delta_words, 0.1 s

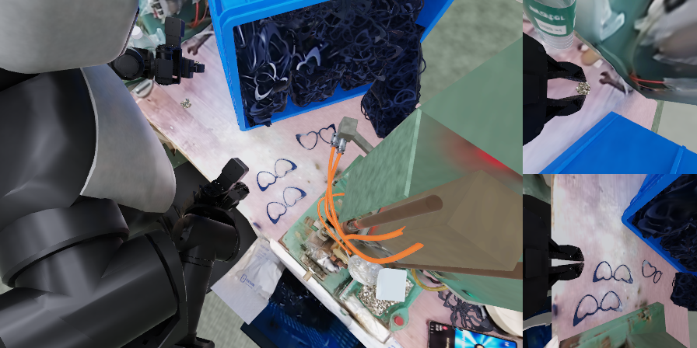R -53 846 199, 36 85 37, 71 1 -71, 3. L -235 847 643, 14 78 61, 98 0 -22, 30. Camera 858, 0 96 27, 100 0 0

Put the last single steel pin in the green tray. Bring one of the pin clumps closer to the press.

R right 1 down 2 near 3 tipaway 0 close 3 L right 1 down 2 near 3 tipaway 0 close 30
